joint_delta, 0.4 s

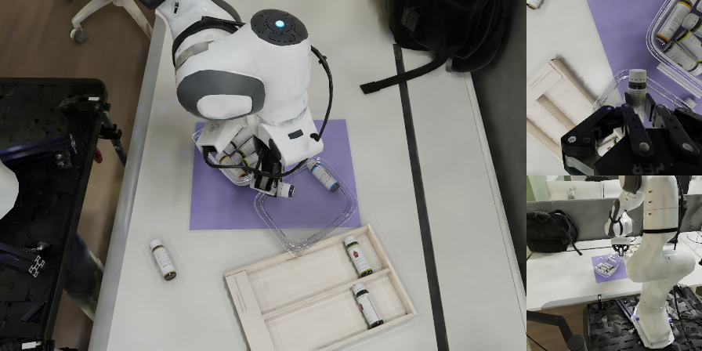R joints 0 22 2 -130 -7 152 26, 533 11 107, 0 -7 -100, 31 95 -7, 23. Camera 525 -445 878, -1 53 -85, 100 2 0

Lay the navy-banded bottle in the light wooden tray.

R417501508517468496261477
